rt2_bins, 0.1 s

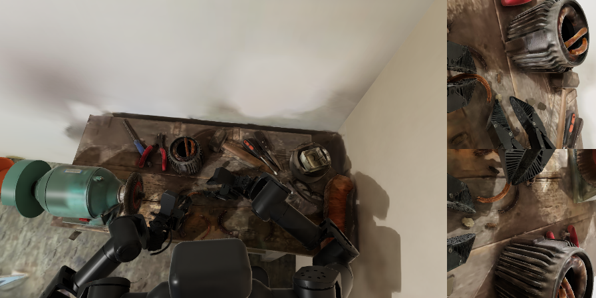R 417 26 24, 24 68 -69, 94 -34 0, 30. L 368 105 48, 66 -30 -69, -40 -92 1, 7. Camera 62 -35 1154, 42 -1 -91, -3 -100 0

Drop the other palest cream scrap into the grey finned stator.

0 128 128 126 128 128 128 173 116 140 130 128 128 126 255
